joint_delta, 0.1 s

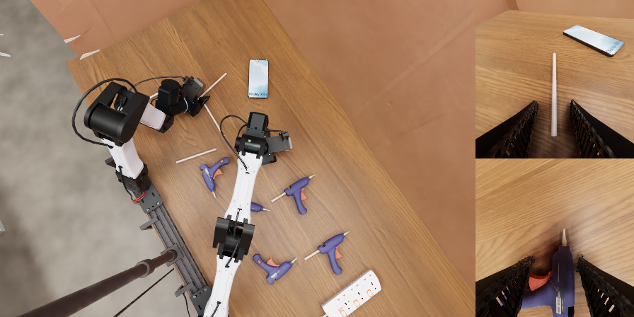R joints 46 157 146 -65 19 64, 443 132 23, 43 -3 -90, -31 -94 -11, 62. L joints 35 108 27 46 18 12, 347 434 14, 81 20 -55, 24 -97 1, 45. Camera 218 -18 999, 11 17 -98, 85 -52 1

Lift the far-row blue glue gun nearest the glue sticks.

R496520510491499496460 L496500508486491496455
